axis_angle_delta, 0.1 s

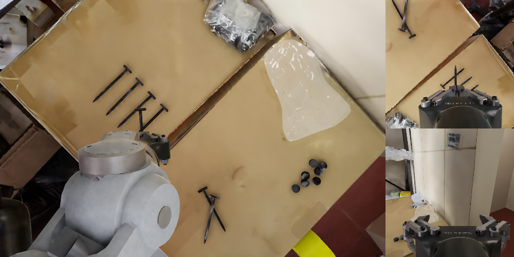R 420 -334 205, 93 27 -25, 27 -96 0, 102. L 550 153 91, 14 -7 -99, -6 99 -8, 3. Camera 596 150 729, -5 -12 -99, 1 -99 12

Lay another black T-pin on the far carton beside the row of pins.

left position: 3.6 3.0 -0.4; rotation: 0.10 -0.09 -0.99 16.9; gripper: 0.0
